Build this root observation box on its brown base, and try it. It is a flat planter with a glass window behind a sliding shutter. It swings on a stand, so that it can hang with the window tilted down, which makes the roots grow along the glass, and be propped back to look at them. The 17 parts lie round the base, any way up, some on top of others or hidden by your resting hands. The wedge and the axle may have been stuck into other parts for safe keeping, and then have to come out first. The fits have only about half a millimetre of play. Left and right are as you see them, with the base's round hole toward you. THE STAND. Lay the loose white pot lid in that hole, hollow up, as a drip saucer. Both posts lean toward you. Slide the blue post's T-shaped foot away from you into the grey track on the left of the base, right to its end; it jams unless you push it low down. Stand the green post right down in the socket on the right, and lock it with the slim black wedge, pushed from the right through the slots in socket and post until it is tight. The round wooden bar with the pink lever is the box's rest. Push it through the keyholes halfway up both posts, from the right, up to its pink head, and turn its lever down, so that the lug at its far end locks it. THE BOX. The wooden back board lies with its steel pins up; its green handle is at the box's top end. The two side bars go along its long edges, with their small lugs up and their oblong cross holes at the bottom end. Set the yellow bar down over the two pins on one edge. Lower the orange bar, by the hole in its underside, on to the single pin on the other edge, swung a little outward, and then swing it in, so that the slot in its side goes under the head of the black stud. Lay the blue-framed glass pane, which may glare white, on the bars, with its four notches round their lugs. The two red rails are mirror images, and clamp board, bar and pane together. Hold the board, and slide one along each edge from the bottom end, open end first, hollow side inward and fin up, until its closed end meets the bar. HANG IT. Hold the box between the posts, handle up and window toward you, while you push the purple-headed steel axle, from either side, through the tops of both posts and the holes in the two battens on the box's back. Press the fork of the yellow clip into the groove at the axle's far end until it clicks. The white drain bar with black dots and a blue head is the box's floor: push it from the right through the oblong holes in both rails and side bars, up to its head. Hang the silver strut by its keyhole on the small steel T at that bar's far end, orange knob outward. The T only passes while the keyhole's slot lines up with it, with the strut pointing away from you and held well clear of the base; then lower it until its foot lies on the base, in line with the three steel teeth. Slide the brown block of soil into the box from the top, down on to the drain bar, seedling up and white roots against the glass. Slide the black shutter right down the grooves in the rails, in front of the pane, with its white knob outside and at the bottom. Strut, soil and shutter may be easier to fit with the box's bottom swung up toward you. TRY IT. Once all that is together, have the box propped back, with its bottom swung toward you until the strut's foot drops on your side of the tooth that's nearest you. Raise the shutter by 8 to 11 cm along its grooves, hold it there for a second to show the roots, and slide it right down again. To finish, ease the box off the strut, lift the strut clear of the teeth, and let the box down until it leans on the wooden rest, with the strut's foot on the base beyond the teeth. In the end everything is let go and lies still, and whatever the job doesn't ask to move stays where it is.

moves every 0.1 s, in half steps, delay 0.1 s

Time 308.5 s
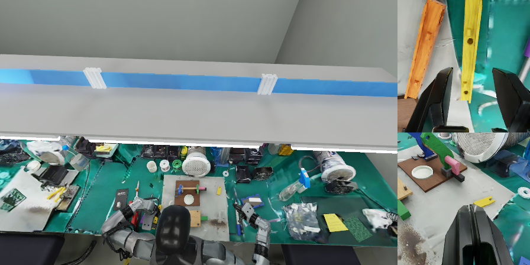C550 R553729315433537565568496573000e562707243 L441758305500600499401500514038e407703280

R501516484489500507500 L505492506504506498500
R501516484489502507500 L504492504502506498500
R501516484489502507500 L504492504502506498500
R499516484489500507500 L504494504502506498500
